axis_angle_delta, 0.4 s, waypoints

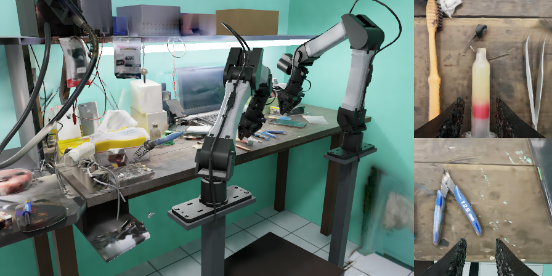R 321 -337 98, 32 0 -95, 0 -100 0, 31. L 328 -113 30, 41 1 -91, -1 -100 -2, 32. Camera -567 785 416, 75 -60 -30, -62 -78 1

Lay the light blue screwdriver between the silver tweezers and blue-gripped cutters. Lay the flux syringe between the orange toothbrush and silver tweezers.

right position: 0.1 0.0 0.2; rotation: 0.17 -0.99 -0.01 0.5; gripper: 3.1
left position: -1.0 0.2 4.3; rotation: -0.70 -0.69 0.15 0.4; gripper: 3.3
